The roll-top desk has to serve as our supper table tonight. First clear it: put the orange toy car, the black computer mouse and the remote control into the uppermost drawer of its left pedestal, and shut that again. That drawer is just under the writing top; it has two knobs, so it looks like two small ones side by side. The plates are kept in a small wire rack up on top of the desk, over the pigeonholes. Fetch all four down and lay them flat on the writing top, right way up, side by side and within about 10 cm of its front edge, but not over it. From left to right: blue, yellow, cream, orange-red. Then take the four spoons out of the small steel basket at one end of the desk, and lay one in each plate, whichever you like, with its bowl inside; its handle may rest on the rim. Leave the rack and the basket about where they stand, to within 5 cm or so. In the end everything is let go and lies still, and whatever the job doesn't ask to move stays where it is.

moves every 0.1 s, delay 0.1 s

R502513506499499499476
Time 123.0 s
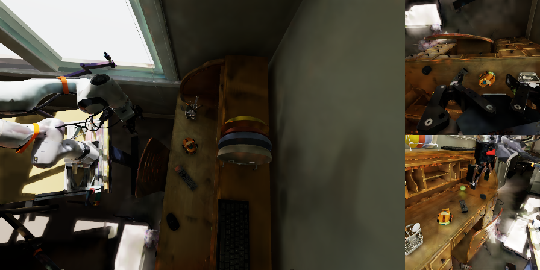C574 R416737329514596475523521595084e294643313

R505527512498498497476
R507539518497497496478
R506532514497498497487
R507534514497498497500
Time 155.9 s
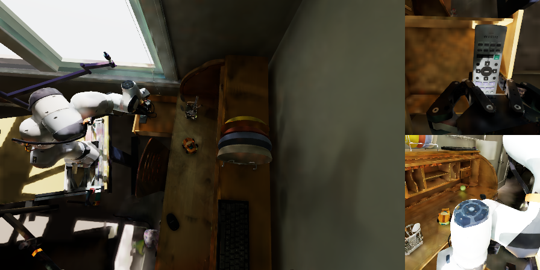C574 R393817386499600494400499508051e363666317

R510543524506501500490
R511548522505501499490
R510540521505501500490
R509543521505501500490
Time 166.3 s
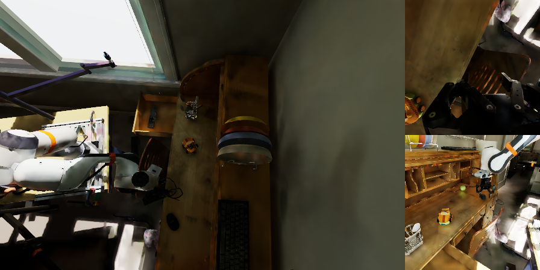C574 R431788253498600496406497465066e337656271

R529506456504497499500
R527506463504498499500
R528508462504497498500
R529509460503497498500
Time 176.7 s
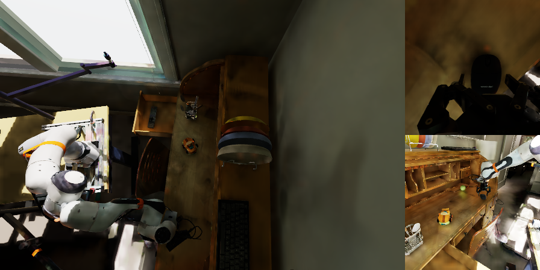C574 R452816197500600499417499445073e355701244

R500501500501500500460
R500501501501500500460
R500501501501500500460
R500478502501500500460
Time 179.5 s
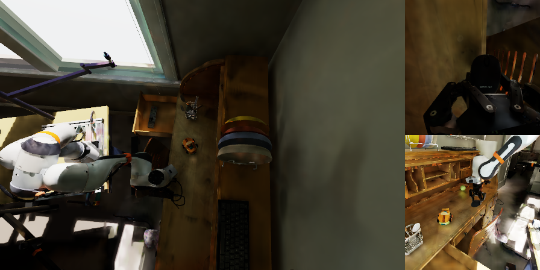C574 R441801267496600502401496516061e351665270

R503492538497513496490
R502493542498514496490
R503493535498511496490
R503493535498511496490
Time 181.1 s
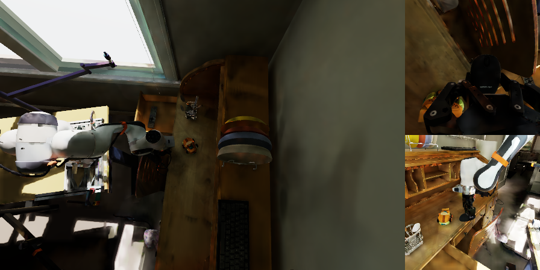C574 R435800316495600501423496564061e353658290

R505493540499513496490
R505493544499514496490
R506493538499511496490
R505493540499511496490
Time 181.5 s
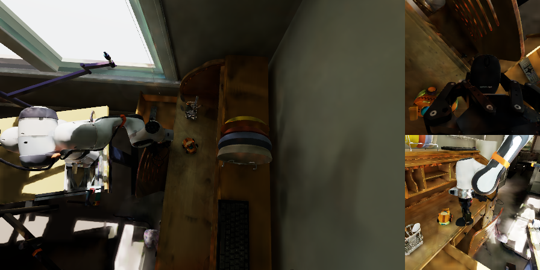C574 R433800327495600500433496574061e354658295

R505493541499512496490
R505494545499514496490
R506494539500511496490
R507493541500512496490
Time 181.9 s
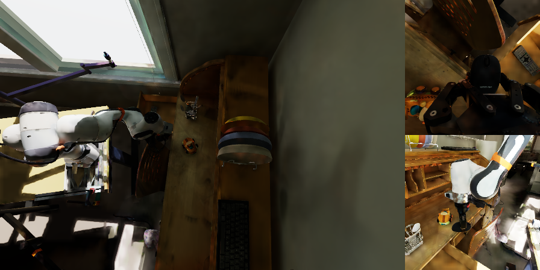C574 R431800339495600500443497582061e355658300

R508493542500513496490
R509493547500514496490
R510493541500511496490
R510494544500511496490
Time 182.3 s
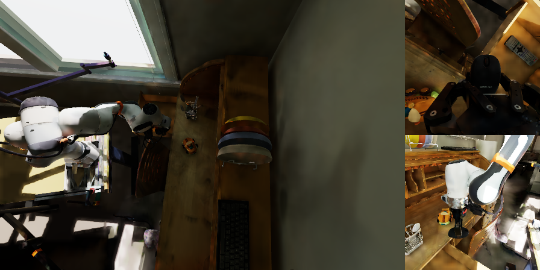C574 R429800351496600499454499589061e355658305

R510495546501512496490
R509496551501514497490
R510497544501511497490
R509499546501512498490
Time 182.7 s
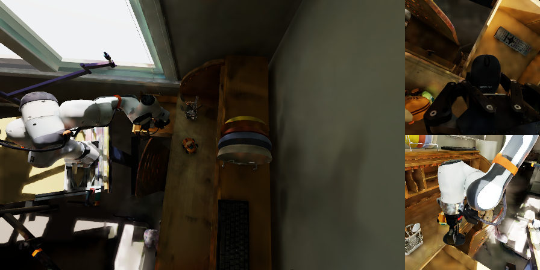C574 R428799362498600499466500594061e356658310

R509500548501513498490
R509500552501514499490
R509500546501511499490
R508502547500511499490
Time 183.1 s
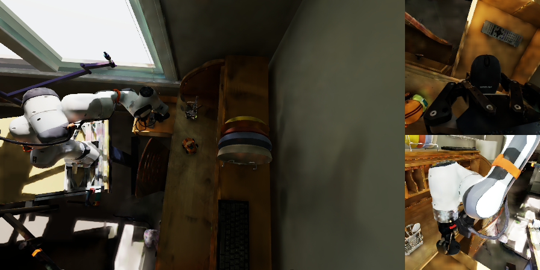C574 R427799374499600500479499598061e357660315

R508504548500512499490
R507506552500514500490
R507506544500511500490
R508514542500510500490
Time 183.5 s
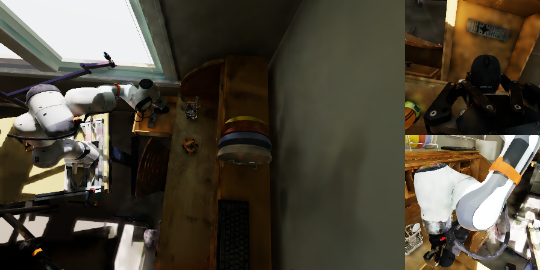C574 R426799387498600501493499600061e359662320

R509522541500510499490
R509529543499511499490
R510526537499508499490
R512533531500505498490
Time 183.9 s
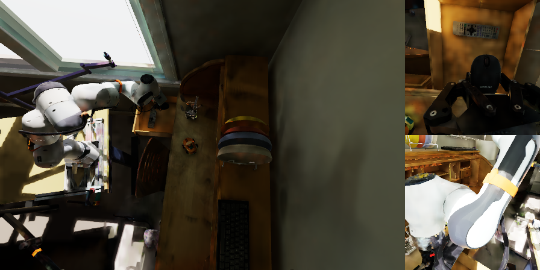C574 R424805396497600500504500600061e362667326

R515539525500503498490
R516547521500503497490
R516541520501502497490
R515544518501500497490
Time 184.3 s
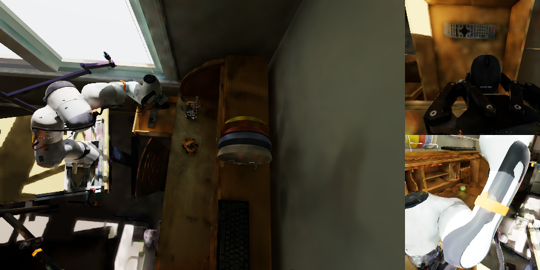C574 R424816399496600500509501600061e367674331

R515545516501499496490
R516549513501499496490
R515542513501499496490
R514544513501498497490
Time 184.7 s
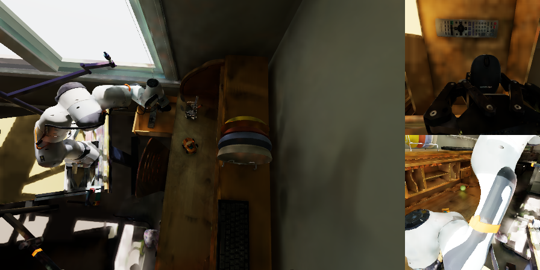C574 R425828400496600500510500599061e371682334

R514546513501498497490
R515548513501498496490
R514543513501498496490
R513541513500498496490
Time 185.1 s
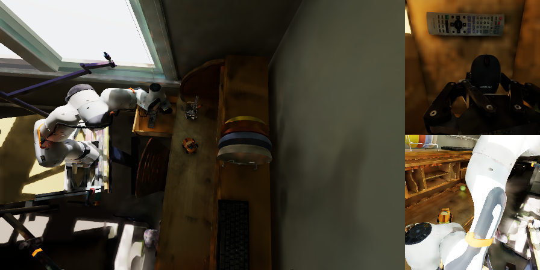C574 R425840400496600500510500599061e375691337

R513536513500498496490
R514531513501498496490
R513527512501498496490
R513524511501498496490
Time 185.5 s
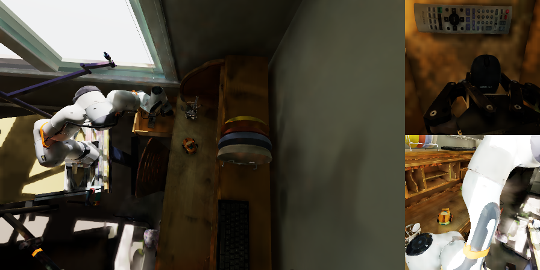C574 R426848400496600500511500599061e377698339

R512521510501497496490
R511518511501497496490
R511517511500497496490
R510516511500497496490
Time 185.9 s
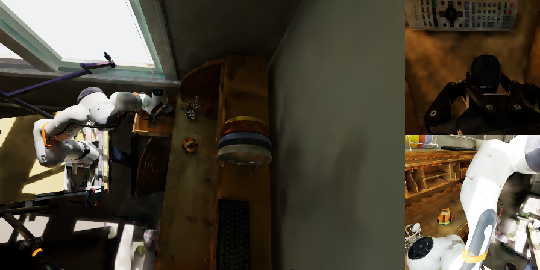C574 R426852400496600500511500599061e378701340

R510516510500497496490
R510514510501497496490
R510511509501498496490
R510509509501498496490
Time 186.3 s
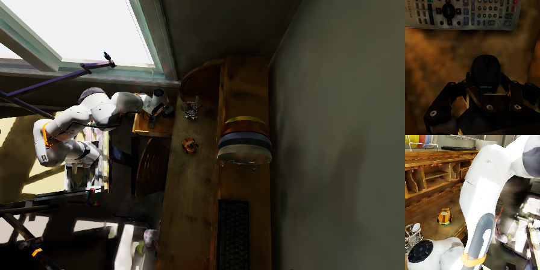C574 R427855401496600500511500599061e378703341

R509507509500497496490
R509506510500497496490
R508505510500497496490
R507505508501498497490
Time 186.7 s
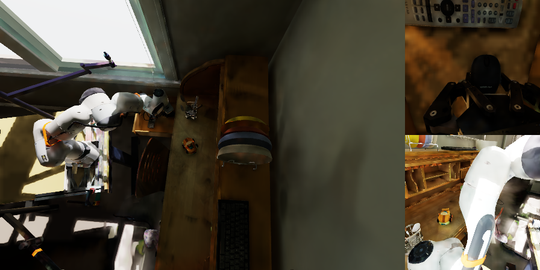C574 R428855402498600500509500600061e378705341

R505505505
R503503502
R502501500
hold
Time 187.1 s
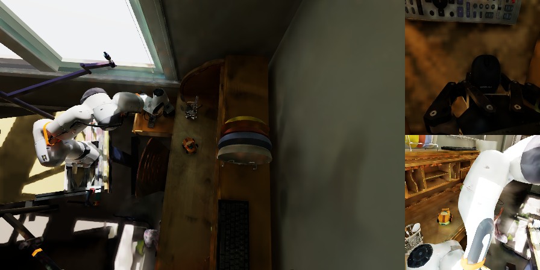C574 R429857403499600501508499600061e378706342

hold
hold
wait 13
R499499499500500501515
R499499499500500501515
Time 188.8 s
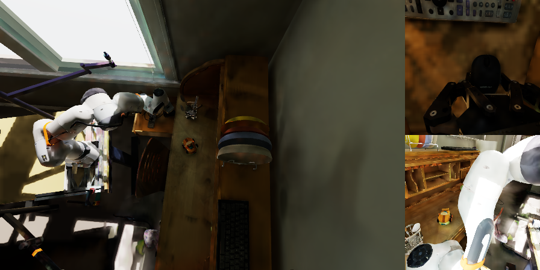C574 R429857403500600501508499600061e378707342

R499498499500500501515
R498498500500500501509
R498477500
R497456500
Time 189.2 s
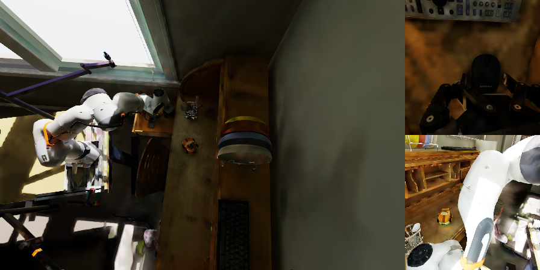C574 R429856403499600501509499600076e378704341

R497435499
R495421496
R492416493
R490415492
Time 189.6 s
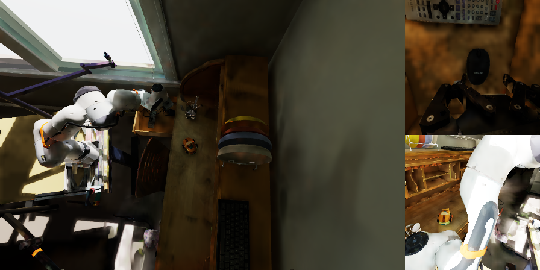C574 R431837405500600502509498600076e375692338

R487418487498501502500
R486420483498502502500
R483425472498505502500
R481429463499508502500
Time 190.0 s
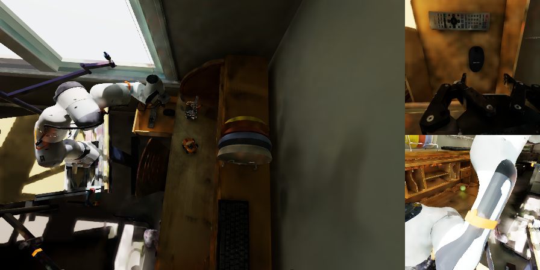C574 R429813403500600501513499599076e367675332

R477437450499512501500
R474444441499515501500
R475457440499516501500
R478467443499516501500
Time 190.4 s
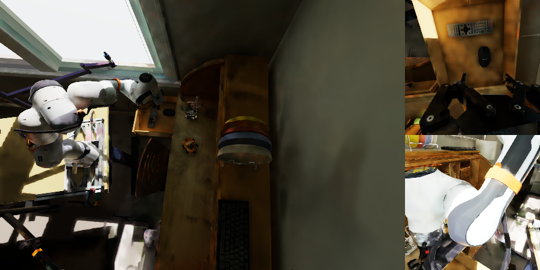C574 R425797388500600501526499597076e356661324

R482473449500516501500
R487481466500512500500
R496484468501512500500
R504485468501513499500
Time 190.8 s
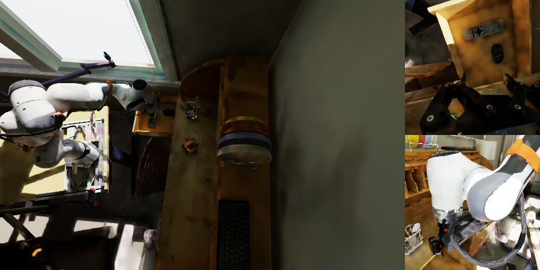C574 R421791374499600499538501593076e346653319

R510485463502514499500
R511488471502511499500
R517489472502511499500
R522491472501511499500
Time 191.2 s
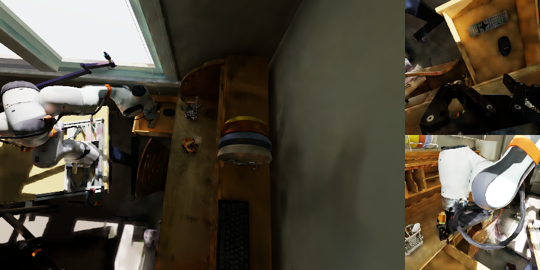C574 R423788363499600499549501587076e343651316

R528491469501512500500
R524493476501510500500
R528493478502509500500
R533494479502509501500
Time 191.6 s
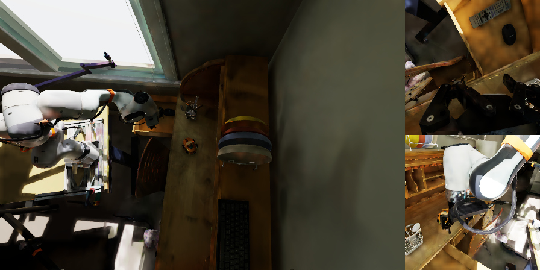C574 R429787353500600499557500582076e343651313

R539495477502510501500
R534497483502508501500
R537500484502508501500
R540503484502508502500
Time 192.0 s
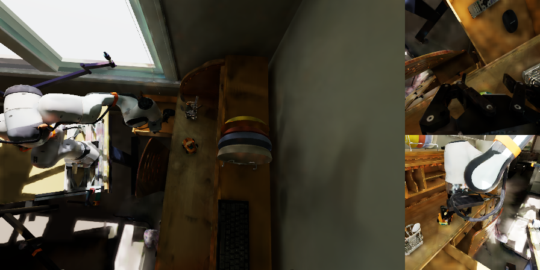C574 R437785345501600499564500577076e345651311

R545503481502509502500
R539504486502507502500
R541505485502507502500
R543505484501508502500
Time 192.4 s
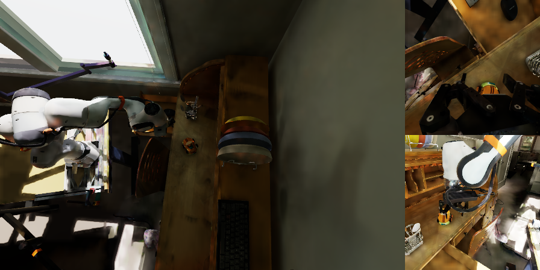C574 R446786338501600500569499573076e350654310

R548505481501509502500
R541504485501507501500
R542505484501507501500
R544506482501507501500
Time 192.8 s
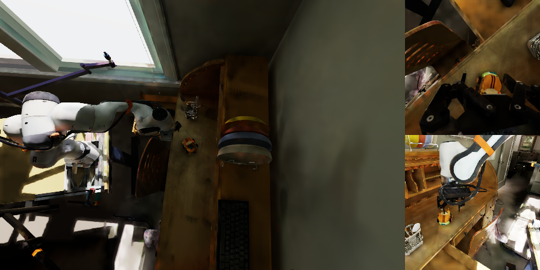C574 R455786331501600500574499568076e355658308

R546505480501508501500
R541505484501507502500
R538506486501506502500
R535506489501506502500
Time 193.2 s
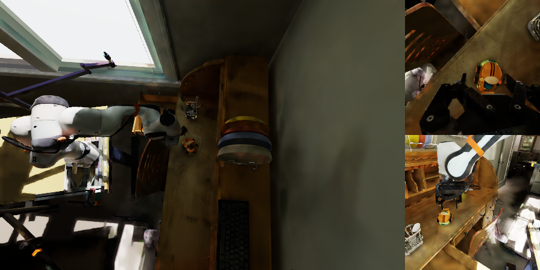C574 R464786325501600500578500563076e360662306

R532506491501505501500
R529505492501505501500
R526505494501504501500
R523504495501503501500
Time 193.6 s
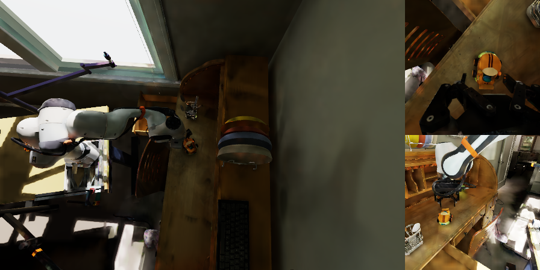C574 R470787321501600500580500559076e364665305

R521504497501503501500
R519504497501503501500
R519504497501503501500
R518504497501503501500
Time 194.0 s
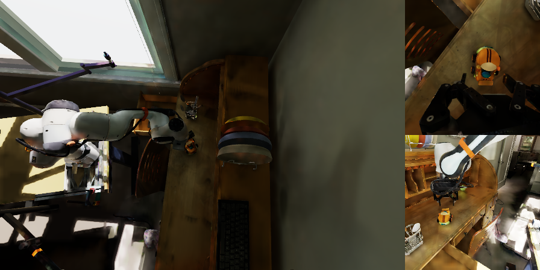C574 R473787319501600500582500558076e366667305

R516503498
R514503500
R512503502
R510503503
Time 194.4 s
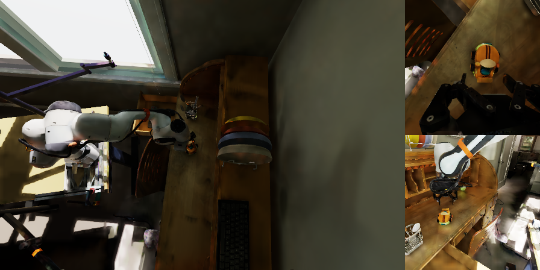C574 R475787318501600500582499557076e367668304

R509503503
R509503503
R509503503
R507502503
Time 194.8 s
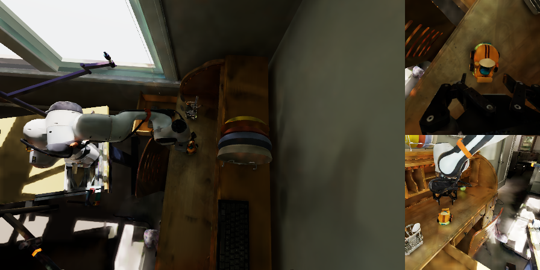C574 R476788318500600500583500556076e368669304

R504501503
R502500502
hold
hold
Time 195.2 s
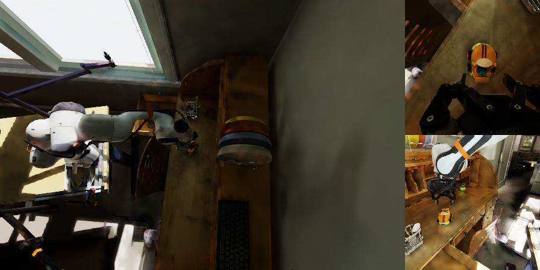C574 R477788319500600501583500556076e369670305

R498499499
R498499499
R498499499
R498499499
R498499500
R498499500
R498499500
R498499500
R498499500
R498499500
R498499500
R498499500
R498499500
R498499500
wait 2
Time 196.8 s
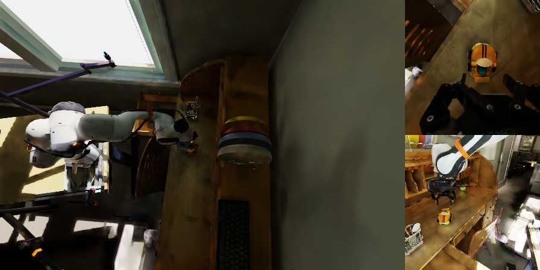C574 R477788319500600501583500556076e369670305

hold
hold
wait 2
R502515503500505500509
R503530505500510500509
